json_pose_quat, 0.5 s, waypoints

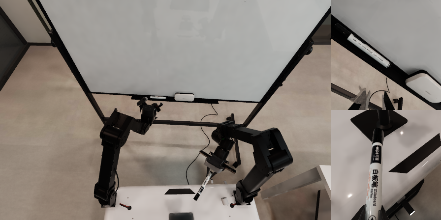R 84 -159 79, -68 45 -58, 61 78 -11, 14. L 527 103 28, 90 -18 -39, 12 -75 65, 18. Camera -127 27 919, 57 1 -82, -1 -100 -2
{"right": {"position": [0.084, -0.159, 0.079], "rotation": [0.444, -0.313, -0.833, -0.104], "gripper": 0.014}, "left": {"position": [0.527, 0.103, 0.028], "rotation": [0.260, 0.799, 0.237, 0.488], "gripper": 0.018}}

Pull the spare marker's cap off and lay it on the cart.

{"right": {"position": [0.040, -0.168, 0.037], "rotation": [0.467, -0.175, -0.861, -0.096], "gripper": 0.000}, "left": {"position": [0.605, 0.146, -0.001], "rotation": [0.276, 0.725, 0.545, 0.318]}}
